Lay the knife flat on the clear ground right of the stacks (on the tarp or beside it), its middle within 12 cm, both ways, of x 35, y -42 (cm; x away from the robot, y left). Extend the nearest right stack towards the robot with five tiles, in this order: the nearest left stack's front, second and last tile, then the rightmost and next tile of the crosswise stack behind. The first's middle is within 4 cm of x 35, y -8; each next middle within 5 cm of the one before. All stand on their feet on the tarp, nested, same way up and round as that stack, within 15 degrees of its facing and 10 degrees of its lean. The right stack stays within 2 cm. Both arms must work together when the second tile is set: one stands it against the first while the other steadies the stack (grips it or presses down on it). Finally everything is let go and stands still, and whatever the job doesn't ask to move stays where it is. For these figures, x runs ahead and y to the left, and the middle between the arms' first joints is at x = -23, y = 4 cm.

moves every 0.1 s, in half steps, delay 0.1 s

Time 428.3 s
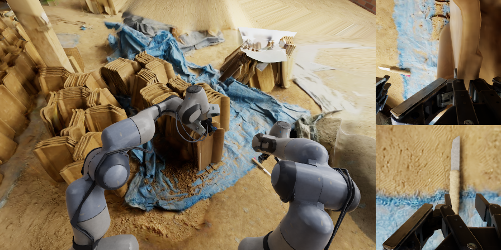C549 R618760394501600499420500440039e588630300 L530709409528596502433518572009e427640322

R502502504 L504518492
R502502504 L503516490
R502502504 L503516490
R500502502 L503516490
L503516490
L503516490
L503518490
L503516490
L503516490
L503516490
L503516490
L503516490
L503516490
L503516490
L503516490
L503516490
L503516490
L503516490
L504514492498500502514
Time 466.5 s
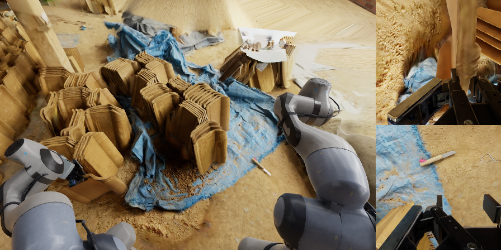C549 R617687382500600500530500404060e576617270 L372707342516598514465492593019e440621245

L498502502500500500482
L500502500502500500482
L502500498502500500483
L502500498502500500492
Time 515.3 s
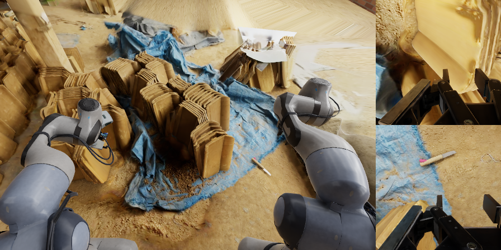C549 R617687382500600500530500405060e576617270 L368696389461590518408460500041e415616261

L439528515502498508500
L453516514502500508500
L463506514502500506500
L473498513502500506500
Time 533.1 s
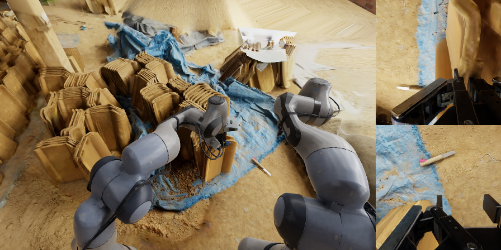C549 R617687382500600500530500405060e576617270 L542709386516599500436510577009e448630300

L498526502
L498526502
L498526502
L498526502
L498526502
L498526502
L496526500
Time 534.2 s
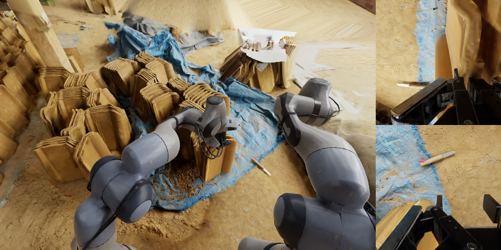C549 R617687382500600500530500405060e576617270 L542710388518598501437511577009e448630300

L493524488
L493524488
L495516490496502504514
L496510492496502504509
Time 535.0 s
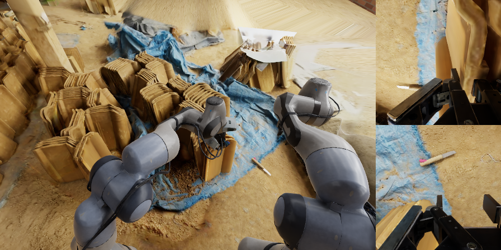C549 R617687382500600500530500405060e576617270 L541711387518598500437511577018e448630300

L502464506
L501458510
L501450510
L501446510
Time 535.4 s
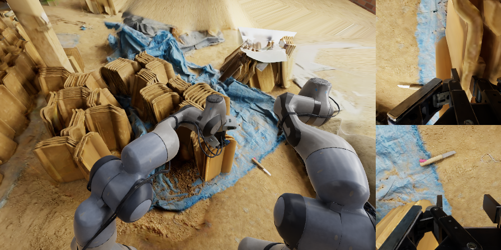C549 R617687382500600500530500405060e576617270 L541708388517598500437511577018e448630300

L502434506
L504426502
L506408492500500502540
L505394482500500502540
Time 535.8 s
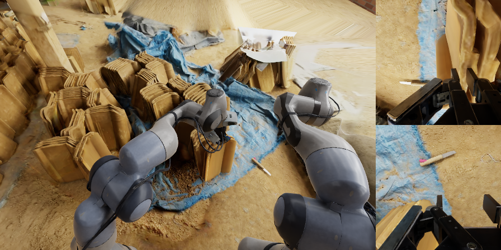C549 R617687382500600500530500405060e576617270 L541701388517598499438512577018e448630300

L505392474500498502540
L502396470500496502529
L503412472500496502517
L503428476500494504500
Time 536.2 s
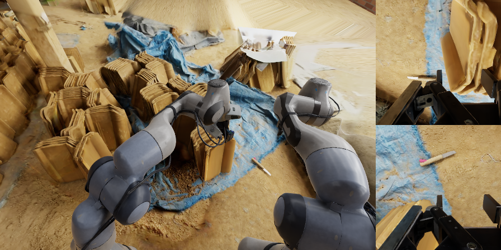C549 R617687382500600500530500404060e576617270 L542687385518598499439512579058e447629299

L503448484500494504500
L503462488500494504500
L502474494500494504500
L500482498500494504500
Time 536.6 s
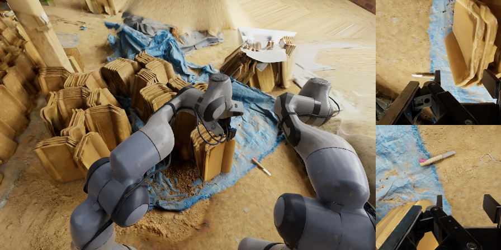C549 R617687382500600500530500404060e576617270 L542680382518598499440512579061e447628298

L500484498500494504500
L500486500500494504500
L500486500500494504500
L500486500500494504500
L500488502502494502500
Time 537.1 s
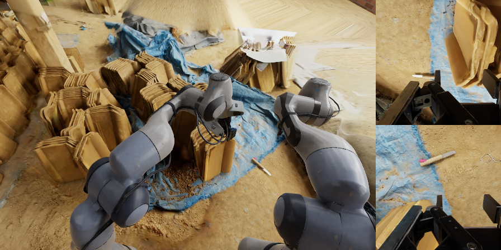C549 R617687382500600500530500404060e576617270 L542679381518598498439512578061e447628297

L500492504
L498500506
L496504506
L496504506
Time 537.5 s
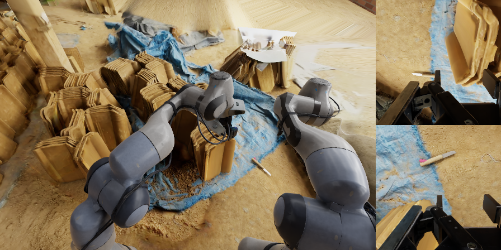C549 R617687382500600500530500404060e576617270 L543678381518598499437512577061e447628297

L498504504
hold
hold
hold
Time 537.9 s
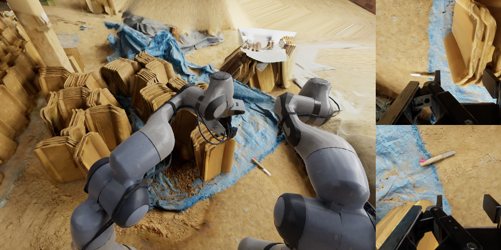C549 R617687382500600500530500404060e576617270 L542679382517599499437511577061e447628297

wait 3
L498500506502504500480
L495500510502506500480
L489502521506516500480
L482504531510524499500
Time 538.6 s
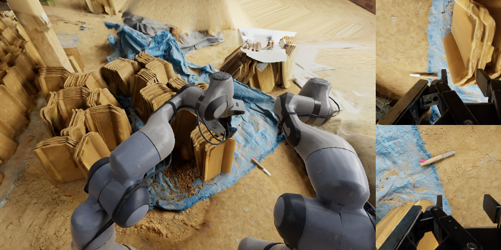C549 R617687382500600500530500404060e576617270 L541679382516599500438510578041e447629298

L470506550514536497500
L463508562518544497500
L452512573522554497500
L446516577524560497500
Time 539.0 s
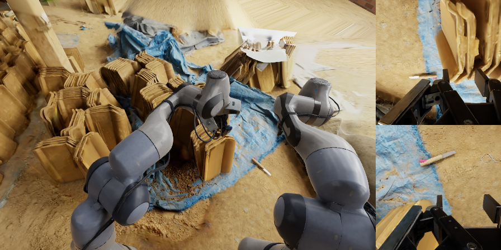C549 R617687382500600500530500404060e576617270 L538679389517598504452505587041e446629299

L442518577524562497500
L440520575526564499500
L442518573526564499500
L444518571526564497500
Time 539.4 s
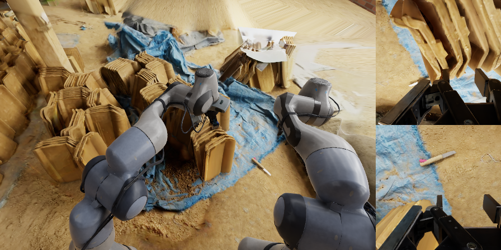C549 R617687382500600500530500404060e576617270 L529681404520597512484491598041e443629301

L443516569526564497500
L447516567524566495500
L449516565522566495500
L455516564522566493500
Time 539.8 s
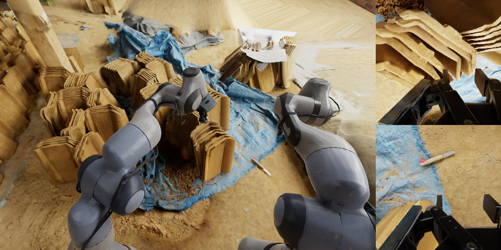C549 R617687382500600500530500404060e576617270 L520683415523596518513479597041e440629303

L457516566522564491500
L459516568522564491500
L463518566522562491500
L467516564522562491500
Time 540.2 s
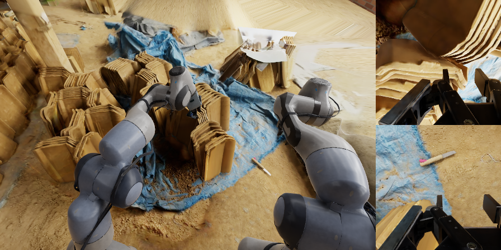C549 R617687382500600500530500404060e576617270 L511685427529593521543468584041e437630307

L471524564517548489500
L473532565511536489500
L479544561507522490500
L483552557503514490500
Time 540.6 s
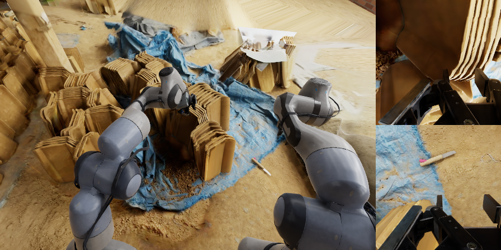C549 R617687382500600500530500404060e576617270 L504691436533592521561462570041e435633312

L492546546501510488500
L496538538501506488500
L501522528501506488500
L503510520501504490500
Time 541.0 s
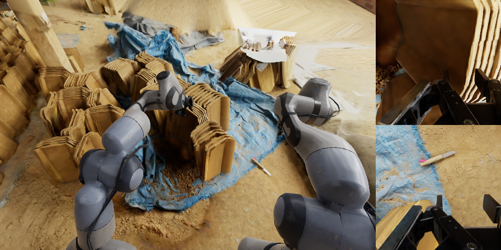C549 R617687382500600500530500404060e576617270 L500700443534592521563461567041e434638318

L507498512499504490500
L508490506499504490500
L508488504499504490500
L508488502499504490500
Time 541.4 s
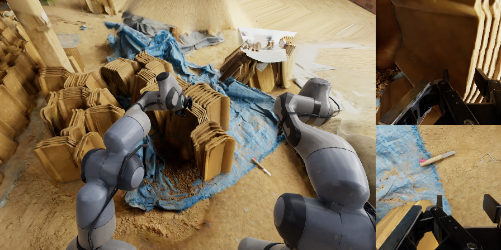C549 R617687382500600500530500404060e576617270 L499702445534591521563461567041e434639319

L508490500499504490500
L508492500499504490500
L504494500500504492500
hold
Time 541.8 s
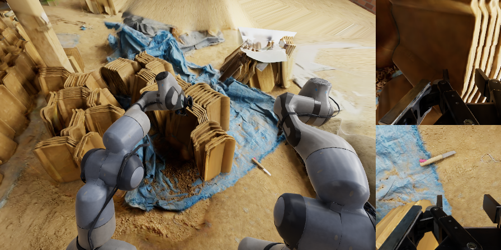C549 R617687382500600500530500404060e576617270 L500701445537590521562459567041e434639319

hold
hold
L504500498
hold
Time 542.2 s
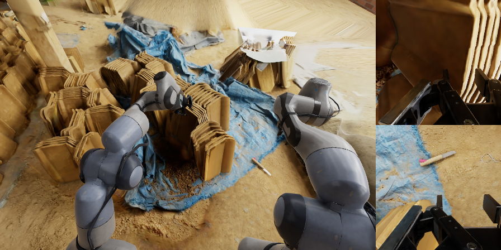C549 R617687382500600500530500404060e576617270 L500700445539590520562458566041e433639320

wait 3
L500504502
L500506502502500498500
L502512504506500496500
L502520504508500494500
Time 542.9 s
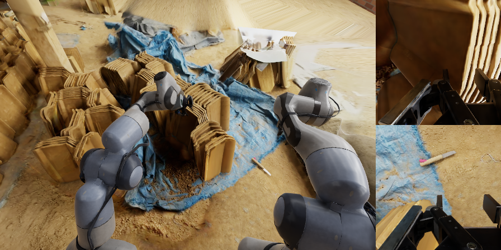C549 R617687382500600500530500404060e576617270 L501700445540589521562457566041e433639320

L500528502508500494500
L498530496508500494500
L498526494506500496500
L495520490506500496500
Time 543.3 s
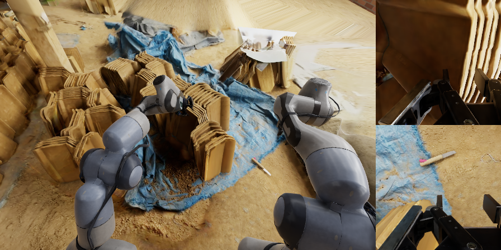C549 R617687382500600500530500404060e576617270 L502704448543587525560452564041e433639320

L495514488
L493510486
L493510484
L493510484
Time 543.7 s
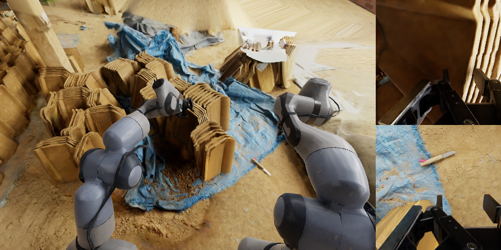C549 R617687382500600500530500404060e576617270 L502706448545586526559450563041e432639320

L493510484
L493512484
L491512482
L489516481
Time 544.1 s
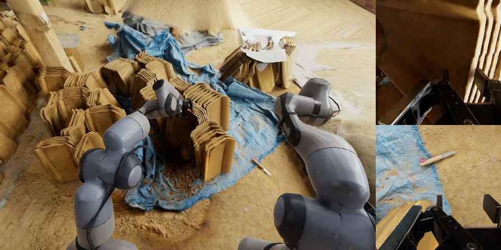C549 R617687382500600500530500404060e576617270 L502707448545585526559450563041e432639320

L481516473
L474514463
L464512454
L459508446
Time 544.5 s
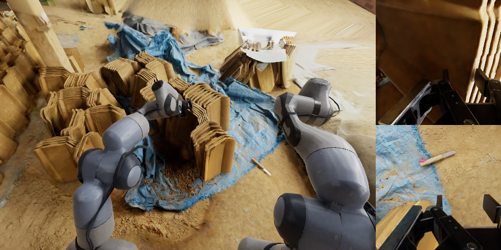C549 R617687382500600500530500404060e576617270 L502707448546585527559448562041e431638319

L461506450496500506500
L459508446496500506500
L461508448496500506500
L463510450
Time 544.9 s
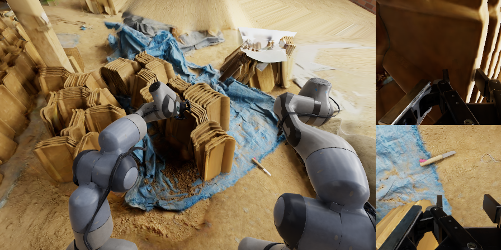C549 R617687382500600500530500404060e576617270 L498706445546585527559448562041e430635316

L468512454
L470512455
L472512457
L472512457
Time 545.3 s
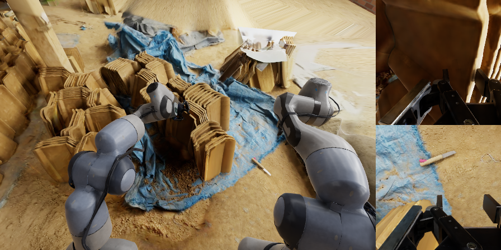C549 R617687382500600500530500404060e576617270 L496706442545585527559449562041e429633313

L472512459
L474510459
L476510463
L480506469
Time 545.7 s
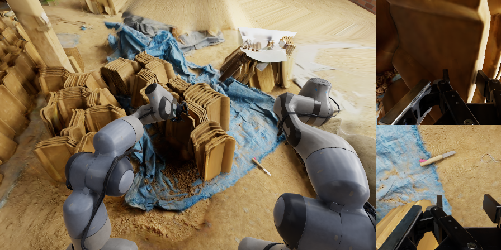C549 R617687382500600500530500404060e576617270 L494707440545585526559449563041e428632312

L484506471
L487502475
L489500477
L489498477
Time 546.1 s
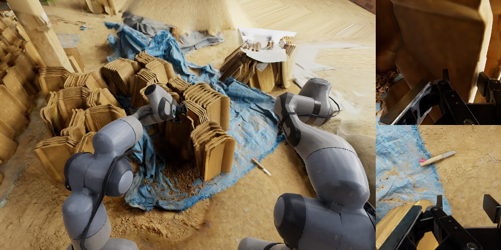C549 R617687382500600500530500404060e576617270 L493708439545586526559450563041e428631311

L489498479
L491498482
L495500488
L500502496
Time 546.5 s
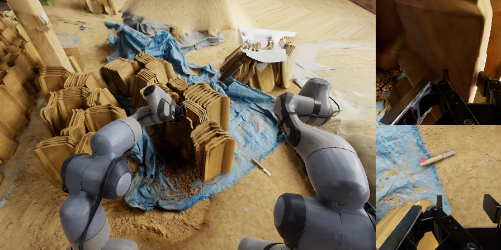C549 R617687382500600500530500404060e576617270 L492707436544586526560450563041e428630309

hold
L502502506
L502502506
L502502506
L502502506
L502502506
L502502506
L502502506
L502502506
L502502506
L502502506
L502502506
L502500506
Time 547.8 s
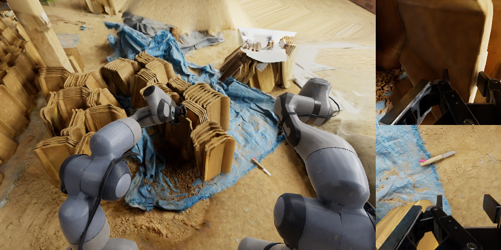C549 R617687382500600500530500404060e576617270 L492708436544586526560450563041e427629308

L502500504
hold
hold
hold
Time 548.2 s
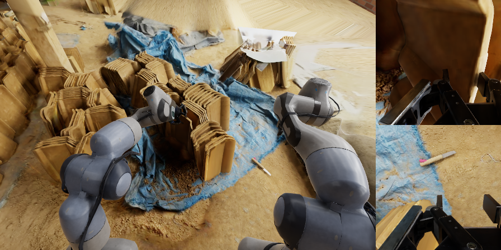C549 R617687382500600500530500404060e576617270 L492708437544586526560450563041e428630309

hold
L500496502
L502498504
L506498506
L508498508
L510500509
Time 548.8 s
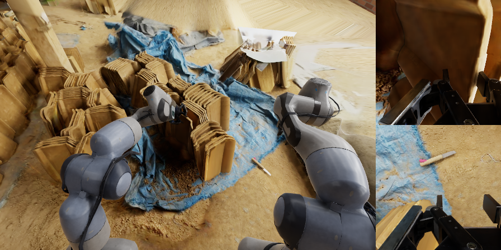C549 R617687382500600500530500404060e576617270 L493707437544586526559450563041e428630309

L510500509
L510500509
L510500509
L510500509
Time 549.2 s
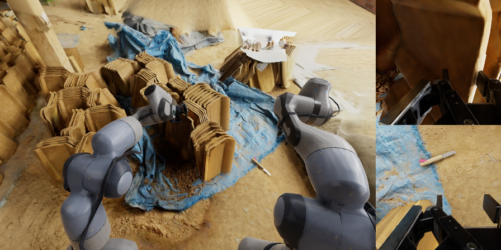C549 R617687382500600500530500404060e576617270 L494707439545585527559449562041e428631310

L510500509
L508500508
L506500508
L504500504
